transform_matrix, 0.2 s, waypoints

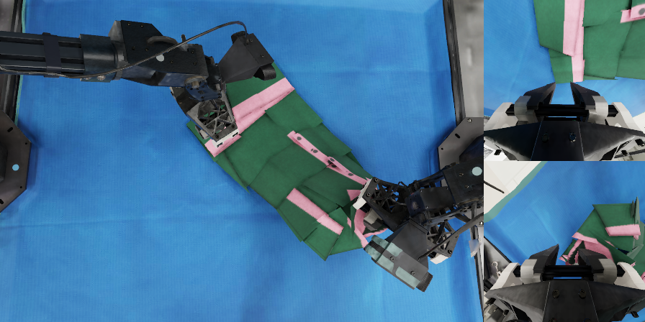R -118 -236 83, -24 18 -95, 58 82 0, 34. L 86 60 64, -1 -2 -100, -82 -57 2, 33. Camera -156 13 792, 22 -3 -98, 1 -100 3
right matrix: -0.780 0.575 -0.245 -0.118 0.547 0.818 0.177 -0.236 0.302 0.004 -0.953 0.083; gripper: 0.034
left matrix: 0.572 -0.820 -0.005 0.086 -0.820 -0.572 -0.023 0.060 0.016 0.017 -1.000 0.064; gripper: 0.033

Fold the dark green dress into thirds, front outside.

right matrix: -0.777 0.581 -0.242 -0.118 0.553 0.814 0.177 -0.234 0.300 0.004 -0.954 0.082
left matrix: 0.570 -0.821 -0.005 0.086 -0.821 -0.570 -0.022 0.060 0.015 0.016 -1.000 0.064; gripper: 0.034
